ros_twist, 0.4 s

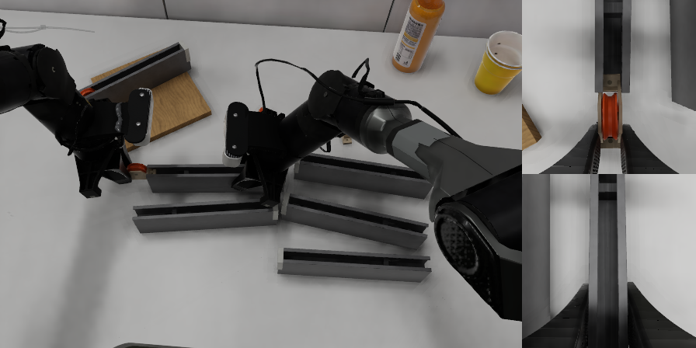R 364 41 36, -7 57 -82, 99 11 -1, 21. L 347 209 50, 0 -24 -97, -99 -12 3, 13. Camera 25 -23 687, 47 5 -88, 10 -100 0

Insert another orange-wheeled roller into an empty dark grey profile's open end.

right_twist: {linear: {x: 0.000, y: 0.000, z: 0.000}, angular: {x: 0.00, y: 0.00, z: 0.00}}
right_gripper: {position: 0.000}
left_twist: {linear: {x: -0.002, y: -0.010, z: -0.019}, angular: {x: 0.00, y: 0.00, z: 0.00}}
left_gripper: {position: 0.000}
